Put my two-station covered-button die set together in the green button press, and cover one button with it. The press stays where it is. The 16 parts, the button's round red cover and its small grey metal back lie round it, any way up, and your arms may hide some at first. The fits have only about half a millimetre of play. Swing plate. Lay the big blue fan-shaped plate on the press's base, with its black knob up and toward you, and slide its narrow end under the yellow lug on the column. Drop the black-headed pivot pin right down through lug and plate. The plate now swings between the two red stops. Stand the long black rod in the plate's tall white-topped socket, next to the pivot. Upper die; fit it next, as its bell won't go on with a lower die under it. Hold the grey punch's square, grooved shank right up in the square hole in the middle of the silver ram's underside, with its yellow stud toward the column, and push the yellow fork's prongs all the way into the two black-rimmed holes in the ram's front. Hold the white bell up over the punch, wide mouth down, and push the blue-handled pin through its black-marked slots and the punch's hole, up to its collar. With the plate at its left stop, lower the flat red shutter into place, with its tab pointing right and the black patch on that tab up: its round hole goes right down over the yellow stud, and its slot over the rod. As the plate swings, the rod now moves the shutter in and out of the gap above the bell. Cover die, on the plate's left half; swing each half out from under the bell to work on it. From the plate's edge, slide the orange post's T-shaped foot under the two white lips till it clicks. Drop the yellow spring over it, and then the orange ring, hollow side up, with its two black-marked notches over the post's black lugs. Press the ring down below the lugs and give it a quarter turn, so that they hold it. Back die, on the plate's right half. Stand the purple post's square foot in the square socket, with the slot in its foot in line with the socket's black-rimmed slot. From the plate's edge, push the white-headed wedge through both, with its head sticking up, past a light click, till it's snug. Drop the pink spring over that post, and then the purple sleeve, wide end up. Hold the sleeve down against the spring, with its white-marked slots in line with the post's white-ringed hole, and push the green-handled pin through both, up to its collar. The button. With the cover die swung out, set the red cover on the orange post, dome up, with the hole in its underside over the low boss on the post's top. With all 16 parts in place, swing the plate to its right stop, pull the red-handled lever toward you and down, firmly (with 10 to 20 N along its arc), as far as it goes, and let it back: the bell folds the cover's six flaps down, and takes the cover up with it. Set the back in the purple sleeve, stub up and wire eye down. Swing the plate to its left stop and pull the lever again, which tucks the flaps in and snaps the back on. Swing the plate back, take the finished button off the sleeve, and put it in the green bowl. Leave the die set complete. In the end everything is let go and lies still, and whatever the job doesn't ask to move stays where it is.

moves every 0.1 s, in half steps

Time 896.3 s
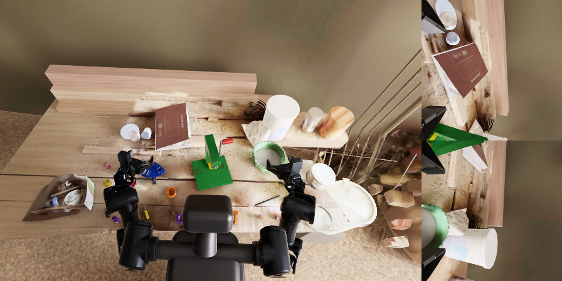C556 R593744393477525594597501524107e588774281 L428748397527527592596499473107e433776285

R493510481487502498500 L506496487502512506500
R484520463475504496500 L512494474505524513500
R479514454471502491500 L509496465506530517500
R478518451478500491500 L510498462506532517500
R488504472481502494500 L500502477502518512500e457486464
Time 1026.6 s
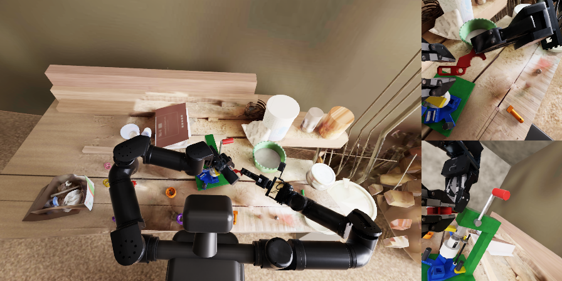C556 R550750374414501551525588541013e640707284 L535753377541589521429545446027e432690350

hold
hold
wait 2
L487474494
L474448488
L480452492
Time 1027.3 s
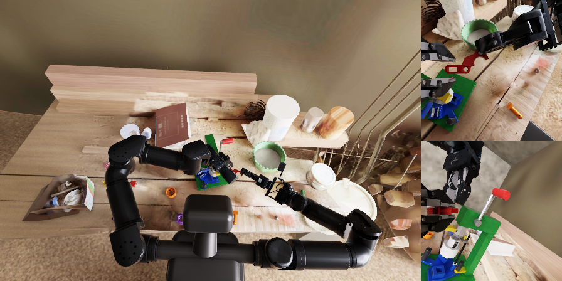C556 R550750374414501551525588541013e640707284 L532747376541589520429545446028e428689348

R520518484489500506490 L474482488496498489508
R536534466481500511490 L458504479490494478508
R536534470483502511490 L460510483491494482506
R529540492477500513490 L460524478488494479500
R524550506470500517490 L457536475487492471500
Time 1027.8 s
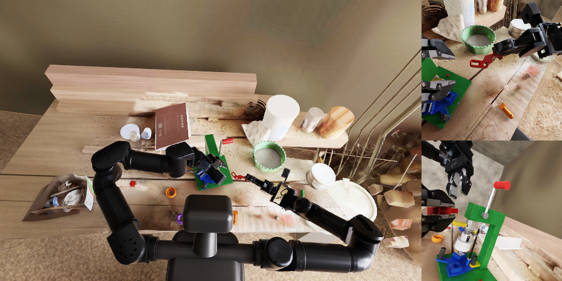C556 R557757369414500551515595526012e640708282 L524748373555582517440553440036e414695342

R513538508481500511490 L462532484489492481500
R491526529488500507490 L470528483490494484500e455546470
R479520554489500506490 L472526482491494480500e450548461
R471522566489498506490 L463536481488492479500
R479514542492498503490 L476522487493496488500
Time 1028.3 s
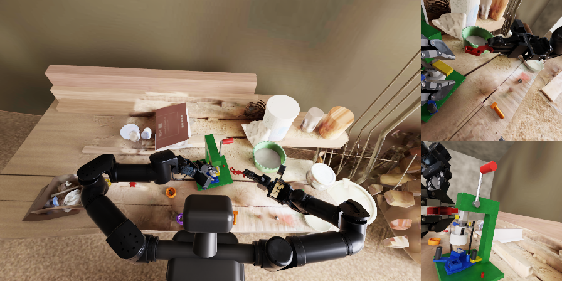C556 R555763379414500551508599515013e637709296 L516755369567573515454557432036e399706332

R476512540494498502490 L476524487493496488500
R476512556493500505490 L473526484491496482500
R467512567493498505490 L460536483488492479500
R475508543 L473524491493494486500
R475510543496498501490 L473526489491494488500
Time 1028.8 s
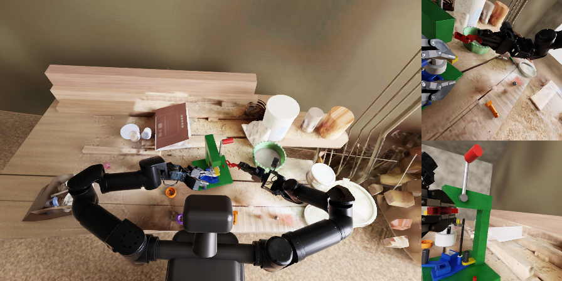C556 R550766391414500551505599509013e632710310 L510760366577563514465559427036e391711322

R473512554493500505490 L472526487491494482500
R464512566493498505490 L460538485489492481500
R475508541 L473528489491496488500
R462508529497500503490 L473528489491494486500
R444510529493500505490 L470528487491494480500
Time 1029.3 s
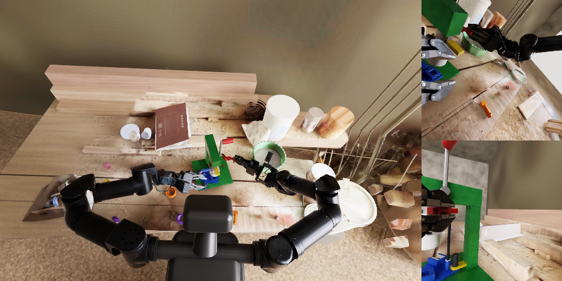C556 R542769403414500551502600504013e625713321 L503766363585550514478559422036e386715313

R431512527493498505490e458512547 L460540485489492481500
R432506501 L458540483488492479500
R433506473 L455540482487490475500
R440504464496498501490 L458540485489492481500
R467500478 L460542483489492481500
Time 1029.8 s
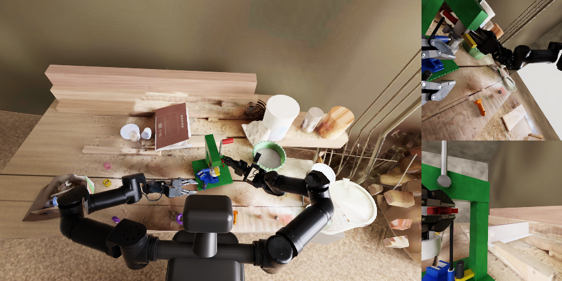C556 R528770401414500550501600502013e620715326 L493773360593533516495555416036e383718305

R489498493 L462536484488492479500
L464538483489494483500
L477524489494496489500
Re504510492 L484520491495496491500
Re505512492 L487516492494498489500
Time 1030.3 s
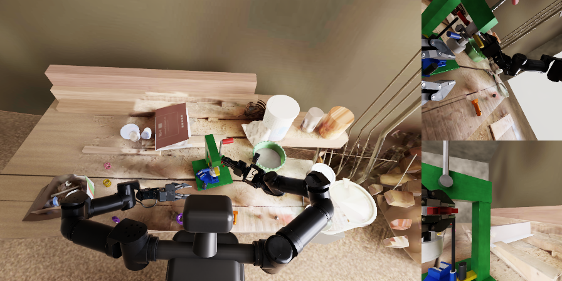C556 R527770401414500550500600501013e620715326 L487779357596522519506549413036e383721303

L486518490493498492500
L487514494495498493500e501516491
L490510495498498494500e501514491
L492510495498498494500
L494508494496498495500
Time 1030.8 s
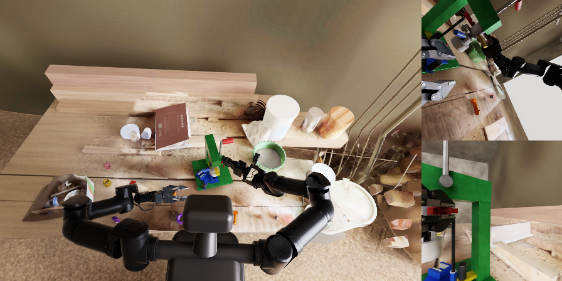C556 R527770401414499550500600501013e620716325 L484782356596517520510546412036e383724302

L492510495496498495500
L494508496
L497506499
hold
hold
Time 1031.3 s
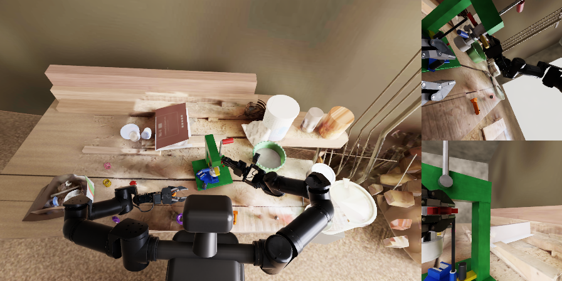C556 R527770401414500550500600501013e620716325 L483783356597516521512545411036e383725302

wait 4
R500502500
R500504500500496500490
R498508501
R499510503
R497512499
R497514499
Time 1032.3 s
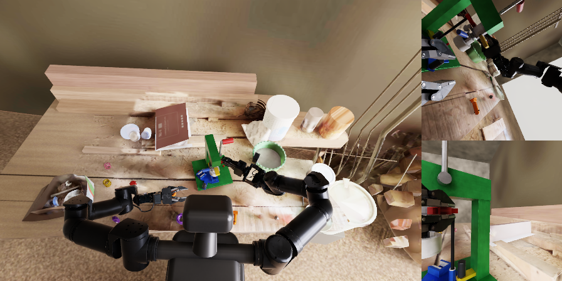C556 R527772401413499549500600502013e619717326 L483783356597515521512545411036e383725302

R497514499
R497514499
R499516498
R499518498
R499516498
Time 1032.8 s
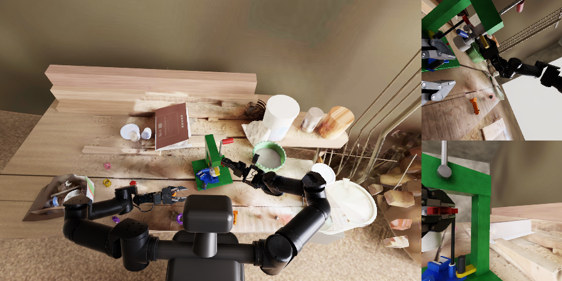C556 R527775401413499549500600501013e618718327 L483783356597515521512545411036e383725302

R499514496497500499490
R499514496
R499512496e501512496
R499510496e502512495
R501508497
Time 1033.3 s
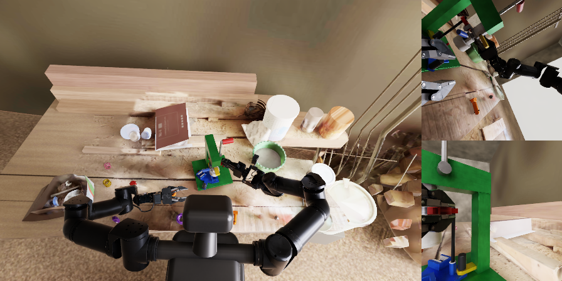C556 R527776401413499549500600501013e618720326 L483783356597515521512545411036e383725302

R501508497
R501508497
R501508497
R501508497
R501508497
R501506497
R501506497497500499521
R501506497497500499521
R501504497499500498517
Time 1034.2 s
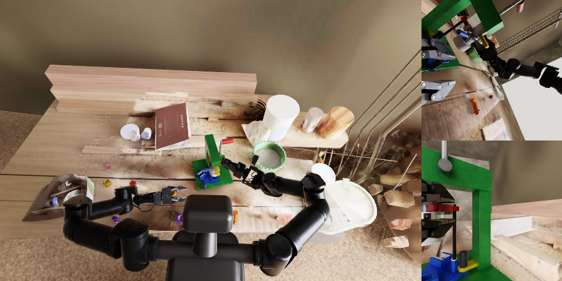C556 R527777401413501549501600500029e618720326 L483783356597515521512545411036e383725302

R500498500500500500505
hold
R498496501
R498496501
R525496487
R551496471
R547496477
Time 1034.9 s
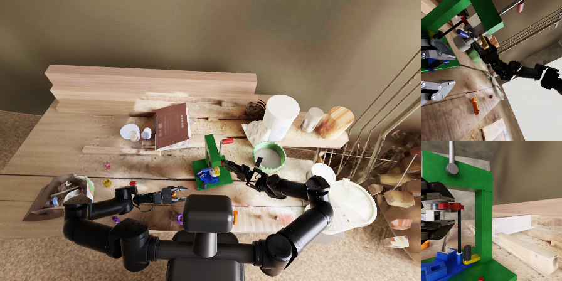C556 R533778397413502549501600499031e622719323 L483783356597515521512545411036e383725302

R531500469498498488521
R526504454493494475521
R525506453491494469515
R516504456490492467505
R507504455490492467500
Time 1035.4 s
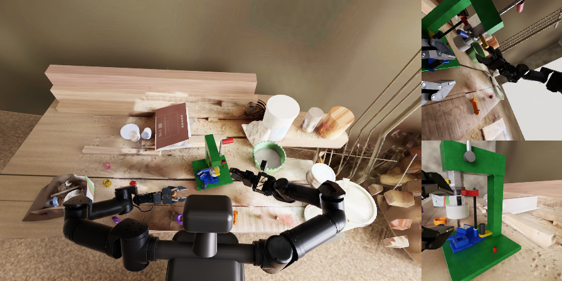C556 R539784386414529543528596491052e629712314 L483783355597515521512545411036e383725302

R506502457490492467500
R505504456490492467500
R505504456490492467500
R505506456490492467500
R503506456490492467500
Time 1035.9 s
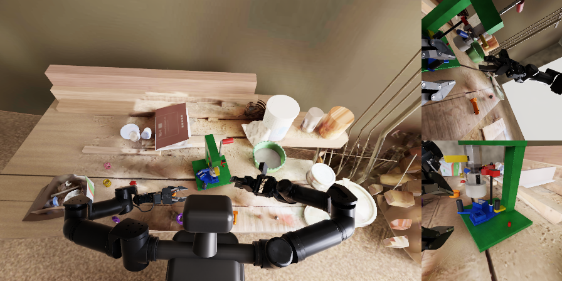C556 R542789374426559532558580484053e633707308 L483783355597515521512545411036e383725302

R501506457490492467500
R501506455488490468500
R503506454488492468500
R503508454490492465500
R500508453490490467500
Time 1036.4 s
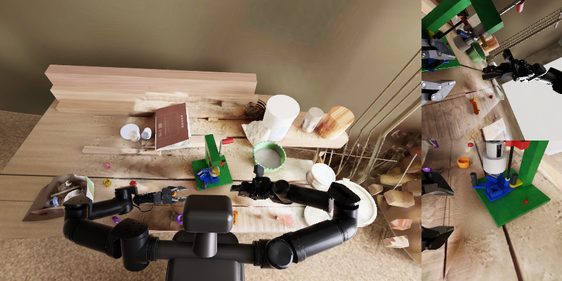C556 R545793362448583520581555481053e633704308 L483783355597515521512545411036e383725302

R498508454488490468500
R500512453488490466500
R498512454488490466500
R499512451488490466500
R499514451488490466500
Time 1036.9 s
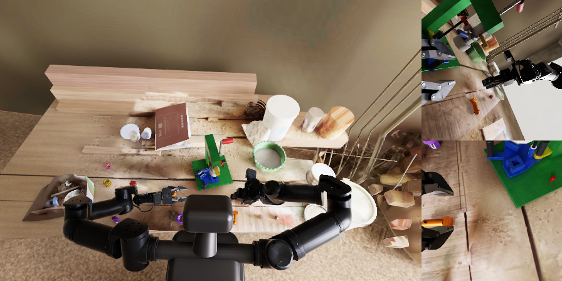C556 R548798350477597506596523483053e628702316 L483783355597515521512545411036e383725302

R499516451488490468500
R499518451489490470500
R496514465491494482500
R493520481495496491500e478500527
R497526491
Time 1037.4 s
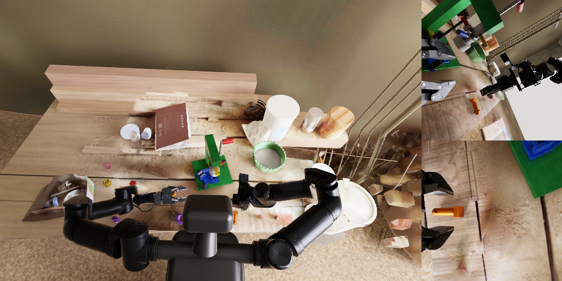C556 R548803343496600499599504487053e622702326 L483783355597515521512545411036e383725302

R498526490499498496500
R499522492
R498518494497498499500
R499516496
R499514496499500498500
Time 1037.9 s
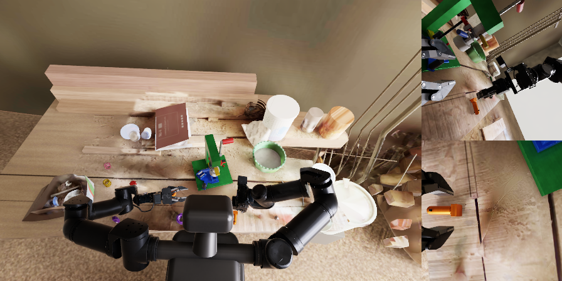C556 R548807342498600498599502487053e620704328 L483783355597515521512545411036e383725302

R498514494
R498514494499500498500
R499510496
R497504497
hold
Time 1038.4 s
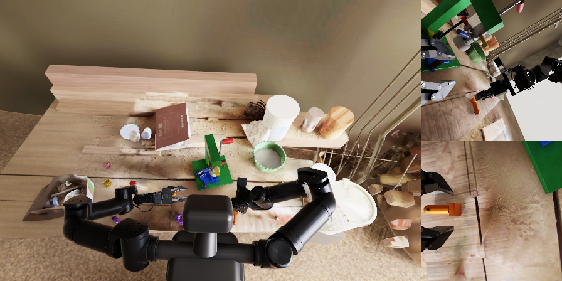C556 R548810341499600498599501487053e618706329 L483783355597515521512545411036e383725302

hold
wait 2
R497512499
R497524499
R499528498
R500516500
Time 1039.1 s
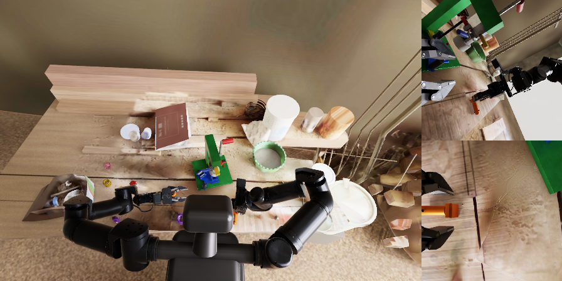C556 R548813341499600498599501487053e617707330 L483783355597515521512545411036e383725302

R500514500
R500514500
R499516498
R500514500
R500514500
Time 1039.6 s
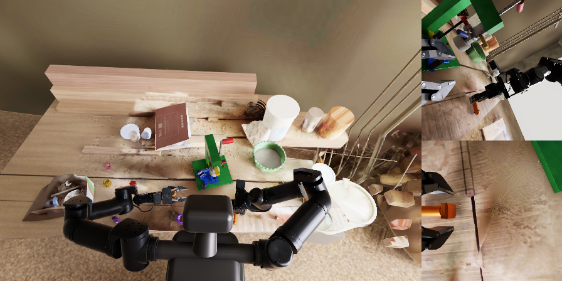C556 R548817341499600498599501487053e616709331 L483783355597515521512545411036e383725302

R500516500
R500510500498500501460
R500504500498500501460
R501500502500500500470
R501500502500500500487
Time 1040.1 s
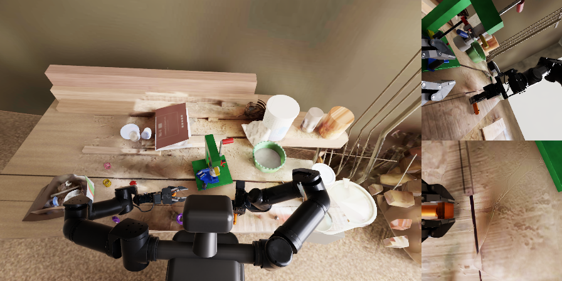C556 R548818340499600498599501487026e616710331 L483783355597515521512545411036e383725302

R501500502500500500487
R501500502500500500487
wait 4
R497470503
R495440504501502502490
R494448506
R484466514501512515490
R472474517499520526490
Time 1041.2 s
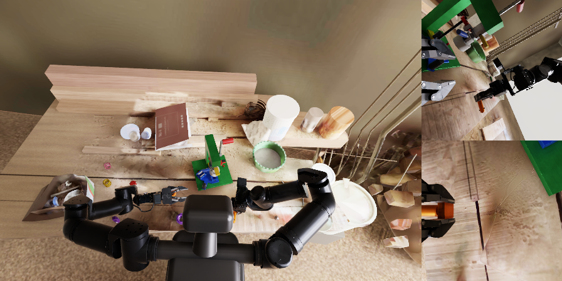C556 R545810341492600497598508482026e619707328 L483783355597515521512545411036e383725302

R466478523500524530490
R466484519500526530490
R468486516498526530490
R467486514498524530490
R468486518498524530490
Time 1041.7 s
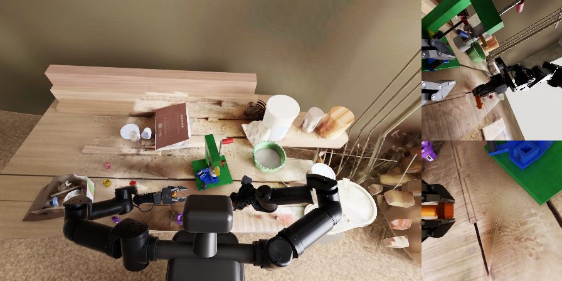C556 R536805346464593501586533462026e625709321 L483783355597515521512545411036e383725302

R468488518498526529490
R469488520498526529490
R468488516498524530490e515530471
R470490517500526530490e515532471
R469490515498526529490
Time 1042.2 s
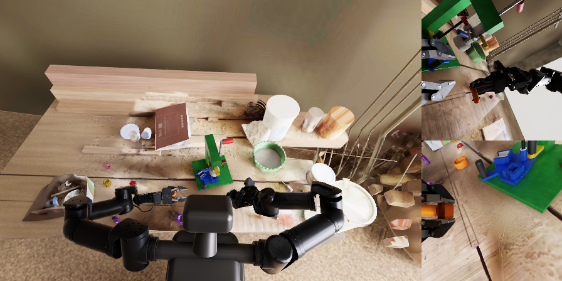C556 R527802351442581511564553445026e628714316 L483783355597515521512545411036e383725302

R468490512496524529490
R468488516498524530490
R470490517498526529490
R469490515498524529490e501540480
R468488516498524529490e501544478
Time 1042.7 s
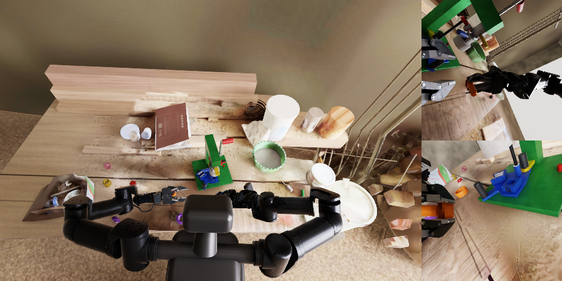C556 R518798356425561526531567432026e628722312 L483783355597515521512545411036e383725302

R469492513496526531490
R468492512496524531490
R466492512498522529490
R465490515498524529490
R466490512496524531490
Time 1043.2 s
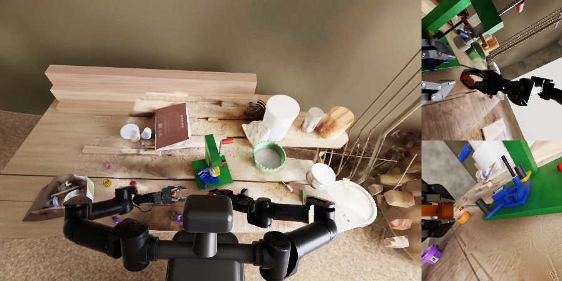C556 R510795360419542541501571429026e626732308 L483783355597515521512545411036e384725302

R469494509496522529490 L518502502
R475496507496520525490 L532504505
R479496506497516520490e482550468 L537502503
R488500502496508512490 L521500505
R491500503497506510490 L517498505
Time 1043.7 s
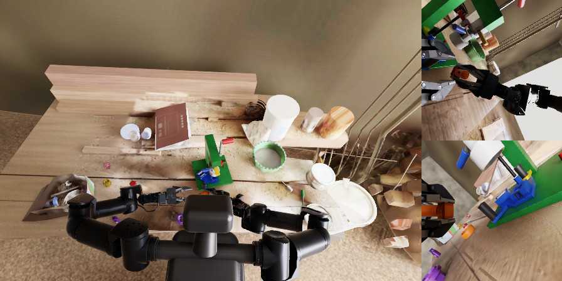C556 R505794362419529551479567429026e622744301 L489784356597516521512544411036e385727305

R491496505499508509490 L517500507
R489494506499508509490e488530472 L519498506
R493496505500506506490e488532468 L515498505501500497500
R494498502498506507490 L512498504
R494500500498506507490 L512500504
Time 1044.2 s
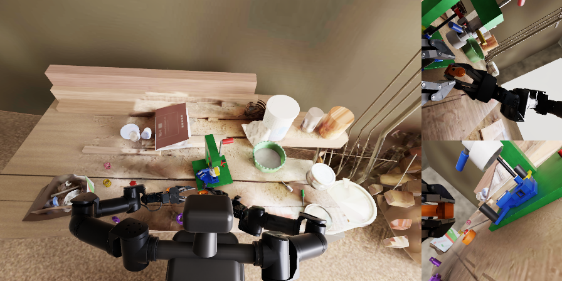C556 R503793363420525555472566430026e620749297 L492784357597515521512544411036e386729306

R493496505500506506490 L512502504
R495496504499504504490e489524474 L511500502
R498496505e491520476 L507500502
hold
hold
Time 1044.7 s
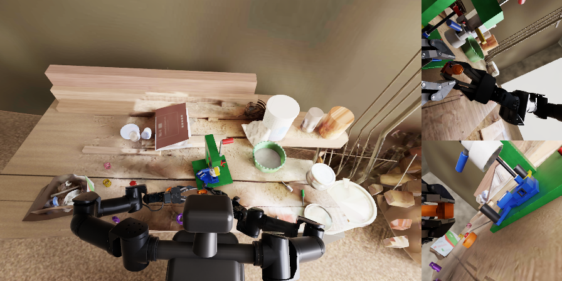C556 R503792364421523557469565431026e618752294 L494785357597515521512544411036e387730307

hold
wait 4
L512502504
L524502506
L527502505
L516500503
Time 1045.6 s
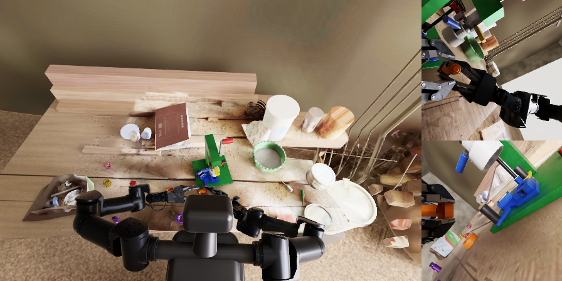C556 R503792364421523557468565431026e618752294 L498785358597515521512545411036e389731309

L511498502
L512500504
L514498503
L512498504498502501500
L512500504
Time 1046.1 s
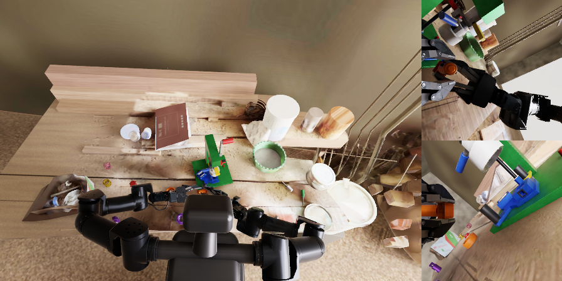C556 R503792364421523557468565431026e618752294 L501786359597515520512544411036e390732310

L514500503
L510500503
L503498503500498500472
L499498504500498500472
L499498503499500498481
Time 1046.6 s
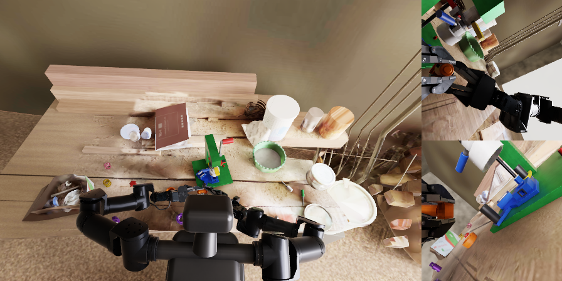C556 R503792364421523557469565431026e618752294 L502786359597515521512544411020e391732311

L499498498499502498489
L500500500500500500489
L500500500500500500489
hold
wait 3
R500500500500500500514
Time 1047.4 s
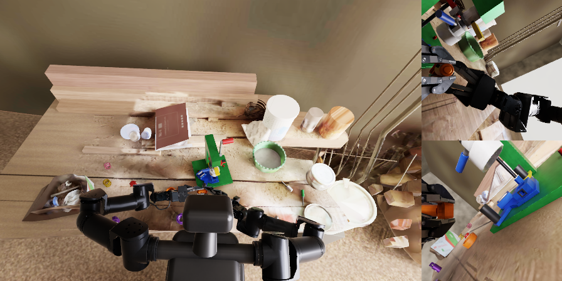C556 R503792364421523557468565431027e618752294 L502786359597515520512544411020e391733311

R500500500500500500513
R500500500500500500511
hold
hold
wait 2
R523494481
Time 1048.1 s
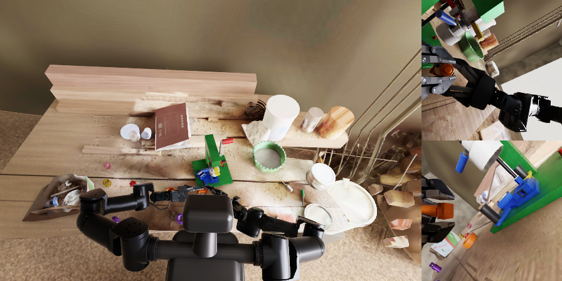C556 R503792363421522557468565431038e619751294 L502786359597515520512544411020e391732311

R547488464
R542494470
R544500475505490492514 L488510502493504511490
R554496472512480487514 L475522507487510522490
R563504479517476481510 L468524518485512529490
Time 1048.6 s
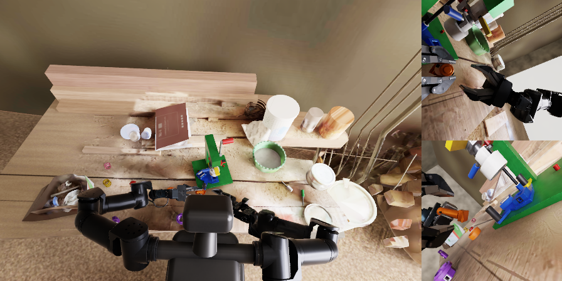C556 R514789356417523551479571433050e628741290 L499789360595526514503538408020e390730312

R559510487518476479500 L468524524484512531490
R557510492520476478500 L474524535484512531490
R555510493520474480500 L477524542486512531490
R555510493520474480500 L484524555485514529490
R556508495520474480500 L488522566485512529490
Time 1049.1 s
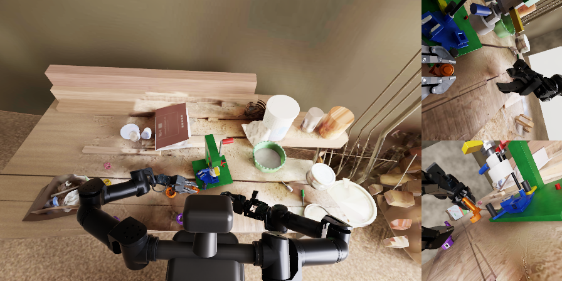C556 R528792351411531532510584446052e634730289 L492798370583555494481518403020e394726320

R552506496520476480500 L496520576487510528490
R549506499518478481500 L498518577489512527490
R536502500512486487500 L500512559492508520490e545510543
R532502501511488490500 L503508554493504515490e543512536
R528502496511486490500 L502512546492504513490
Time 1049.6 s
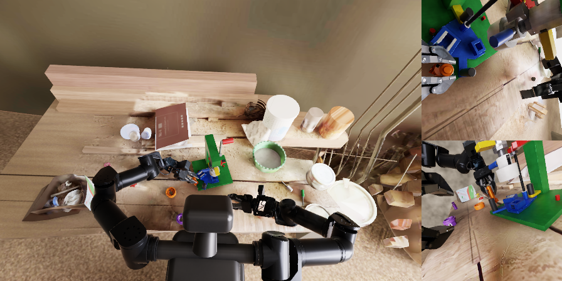C556 R536793350410538523526587459052e635725290 L491802382572567482472505404020e404727331

R528502501511488490500 L505510543494506513490
R523502500510490492500 L503506537495504510490
R515500501506494494500 L501504527498502507490
R516500503506494494500 L500502513
R517500500506492494500 L499500504
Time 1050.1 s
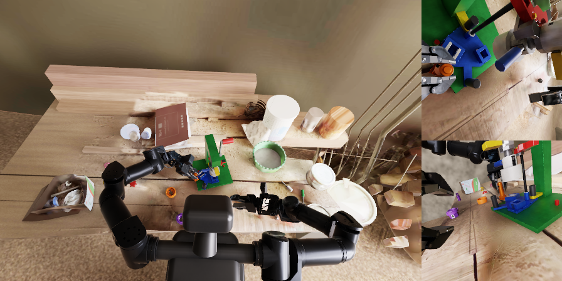C556 R541793349411542519535588467052e636723290 L492804388567571478469500405020e411728336

R517502500506492494500
R517502500506494494500
R515500501507494495500
R515500501505494496500
R515500501504494494500
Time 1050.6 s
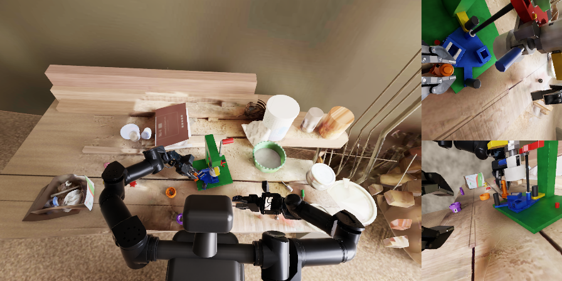C556 R544794348412546515541587474052e636722290 L492804388567571479469500405020e411728336

R511500502505496496500
R505500502
hold
hold
hold
L505502502
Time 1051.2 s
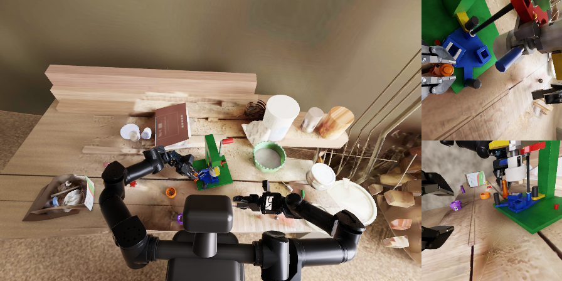C556 R545794348412546515542588476052e637722290 L492804389567571479469500405020e411728337

L508502505498500501490
L508502505
L509500507
L509500507
L511498507
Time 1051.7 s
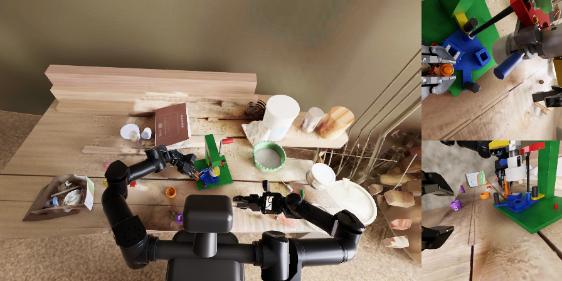C556 R545794348412546515542588476052e637721290 L494804390566572478469499405020e414728338

L509498507
L512500509
L509500507
L509500507
L510498509
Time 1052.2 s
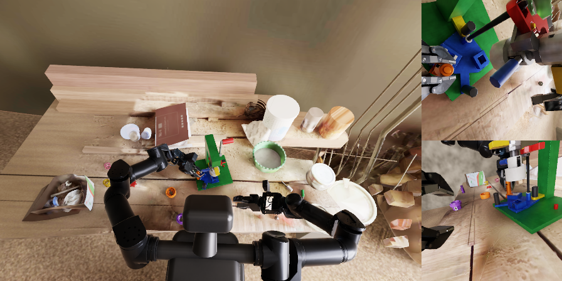C556 R545794348412546515542588476052e637721290 L496804392566572478469499405020e416729339

L510498509
L510498509
L510498509
L509498507
L511498507
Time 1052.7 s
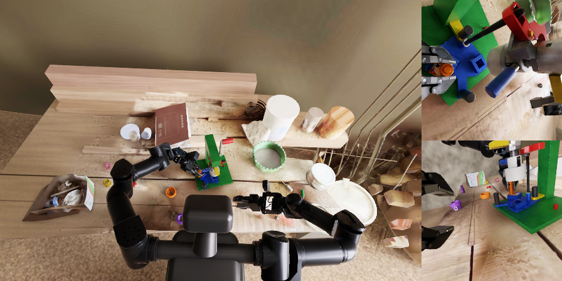C556 R545794348412546515542588476052e637721290 L498804394566572478469499405020e419729340

L512498509
L512498509
L510498509
L510498509
L510498509
